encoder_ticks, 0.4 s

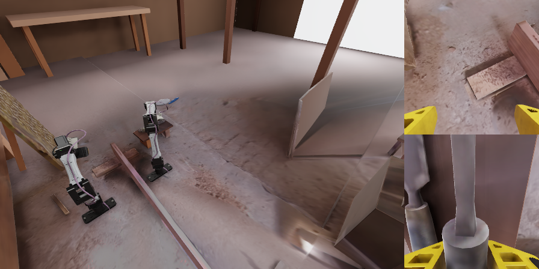R joints -31 107 102 -75 -8 59, 343 -407 178, 21 3 -98, -98 -1 -21, 30. L joints -5 55 74 -62 14 14, 247 169 310, 67 -30 -68, -41 -91 -1, 67. Camera -929 185 1176, 57 -53 -63, -68 -73 0
1698,3270,3207,1192,1960,2717,30,1990,2676,2886,1337,2206,2207,67

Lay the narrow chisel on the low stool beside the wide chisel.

1708,3326,3194,1179,1987,2717,0,1995,2677,2892,1327,2214,2211,68
